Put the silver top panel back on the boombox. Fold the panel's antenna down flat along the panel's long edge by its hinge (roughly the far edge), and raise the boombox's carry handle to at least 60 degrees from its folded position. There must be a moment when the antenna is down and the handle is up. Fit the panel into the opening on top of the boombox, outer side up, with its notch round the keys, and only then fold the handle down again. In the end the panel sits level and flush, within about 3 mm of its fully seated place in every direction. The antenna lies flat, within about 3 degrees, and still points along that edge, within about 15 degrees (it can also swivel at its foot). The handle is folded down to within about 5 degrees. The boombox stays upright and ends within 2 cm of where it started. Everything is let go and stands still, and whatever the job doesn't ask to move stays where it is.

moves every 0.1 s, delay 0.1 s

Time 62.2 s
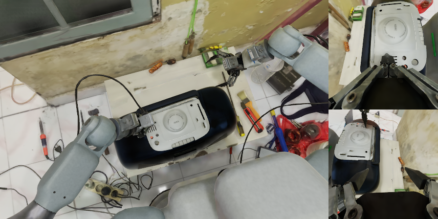C577 R542734339431572492467479592101e662675286 L490750294554580525535506406000e404674199

L498502501
L498502500
L498502500
L498502500
L498502500
L498502500
L498502500
L498502500
L498502501
L497502502
L497502503
L496502503
L497502502
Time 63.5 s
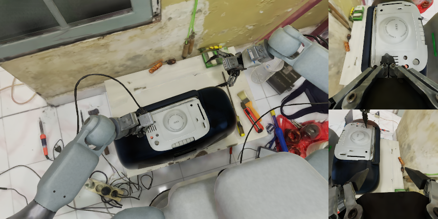C577 R542734339431572492467479592101e662675286 L489750295554580525535506406000e404674199

L498502501
L498502501
L498502501
L498502501
L498502501
L498502500
L498502500
L499502500
L499502500
L500495499
L502489497499500500500
L512488488499501498500
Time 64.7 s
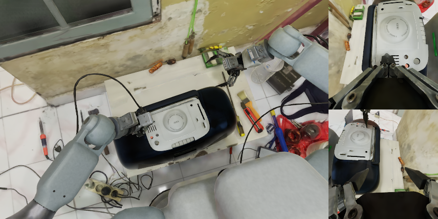C577 R542734339431572492467479592101e662675286 L489748295553581525535505407000e404673198

L521492481499501497500
L526497475499500496500
L528499472499500495500
L528500470498501495500
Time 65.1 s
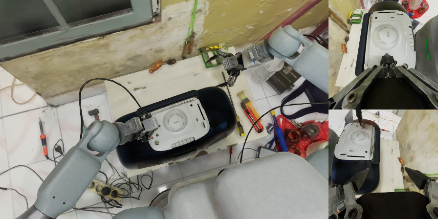C577 R542734339431572492467479592101e662675286 L497746287557578525536503407000e404671195

L528500471498501496500
L527500472498501496500
L525500473498501496500
L518500481498501497500
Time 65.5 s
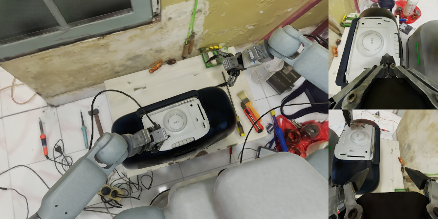C577 R542734339431572492467479592101e662675286 L507746278561576523536499407000e404670192

L515503484498501497500
L513506487
L510505489
L506505494
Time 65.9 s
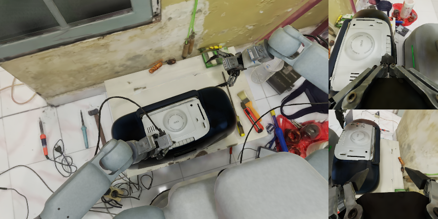C577 R542734339431572492467479592101e662675286 L511748273563575522536497407000e404669191

L503507497
L502506497
L501506499
L502506499
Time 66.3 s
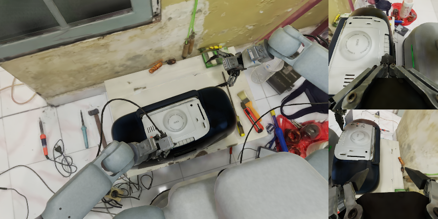C577 R542734339431572492467479592101e662675286 L511751272563574522535497407000e404670192

L501504500
L500502501
L499500503
L500500503
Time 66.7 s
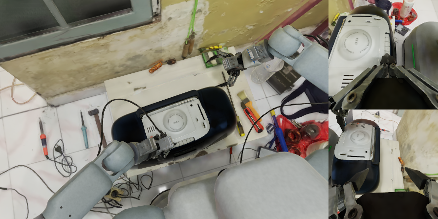C577 R542734339431572492467479592101e662675286 L511752273563575521535496407000e404671192

L500499504
L499499504
L499499503
hold
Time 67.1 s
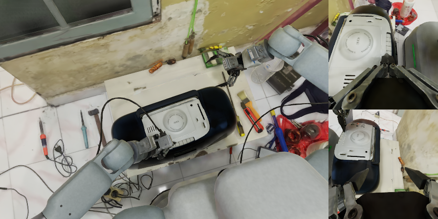C577 R542734339431572492467479592101e662675286 L510752274563575521536497407000e404671193

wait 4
L501500497
L502500494
L502501495
L503503495
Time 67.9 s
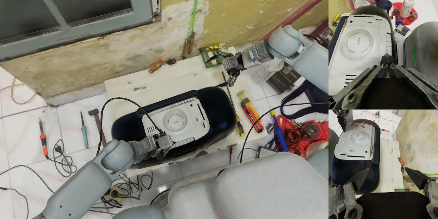C577 R542734339431572492467479592101e662675286 L511752273563574522536497407000e404671193

L501503498
L501502500
L500501501
L499501502
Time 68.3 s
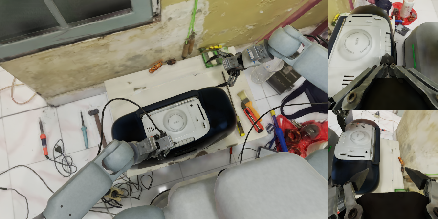C577 R542734339431572492467479592101e662675286 L511752273563574521535497407000e404671193

L498501502
L498500503
L499500502
hold
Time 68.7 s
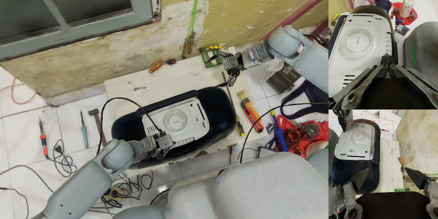C577 R542734339431572492467479592101e662675286 L511752274564574521535496406000e404672193

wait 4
L499500502
L499500503
L499500502
hold
hold
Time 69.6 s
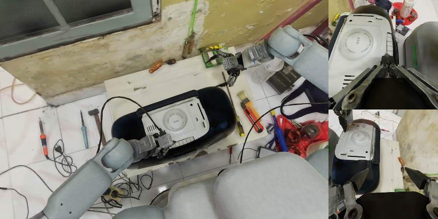C577 R542734339431572492467479592101e662675286 L511752275563574521535497406000e404671193

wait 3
L499492498
L499483496
L485477498501500500540
L471475502501500499540
L463482508500499500540
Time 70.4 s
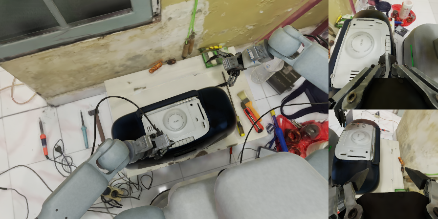C577 R542734339431572492467479592101e662675286 L505744273564574521535496406028e405666188

L463487510500499501540
L465489509501499501540
L465489508501499501540
L466489508500500500533
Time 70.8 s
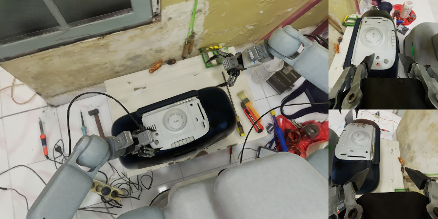C577 R542734339431572492467479592101e662675286 L491739276564574521535496406082e407660181

L468490508500500500520
L478494506500499500509
L483495505
L484495503
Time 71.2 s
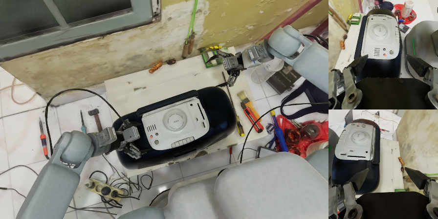C577 R542734339431572492467479592101e662675286 L481736278564574521535496406101e408658179

L483495504
L486496503
L490496503
L491497502
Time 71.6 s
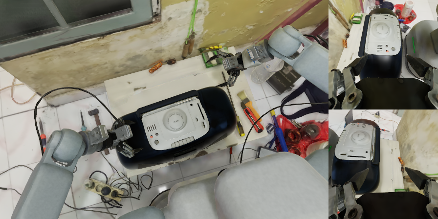C577 R542734339431572492467479592101e662675286 L476734280564574521535496407101e408657178

L493497502
L493497502
L493497501
L493498501
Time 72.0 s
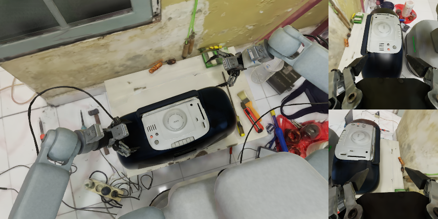C577 R542734339431572492467479592101e662675286 L473733280564574521535496407101e408657178

L496499501
hold
hold
hold
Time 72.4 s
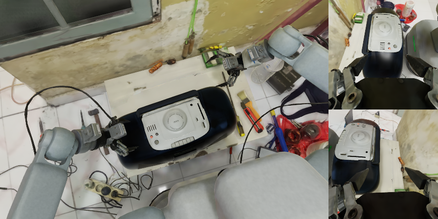C577 R542734339431572492467479592101e662675286 L472733280564574521536496407101e408657178

hold
hold
hold
hold
